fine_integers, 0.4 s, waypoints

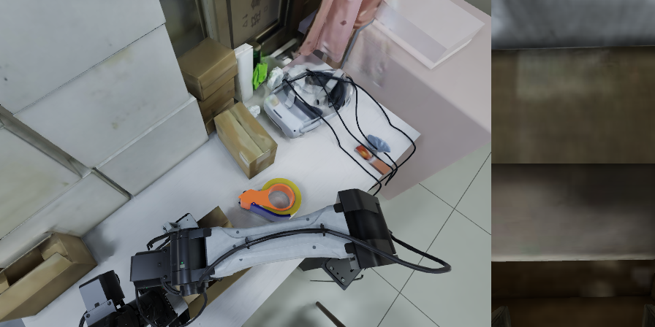R 241 24 110, 11 -4 -99, -7 -100 3, 68. L 242 101 56, -7 -71 -70, 100 -9 0, 95. Camera 145 -5 750, 30 -28 -91, -69 -73 0
24088,2443,10981,30971,-1084,1678,6813,24245,10090,5564,18428,16838,-7760,9514

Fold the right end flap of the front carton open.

23702,3493,13981,31215,-1186,1542,9787,24143,10310,5386,18491,16945,-7724,8810
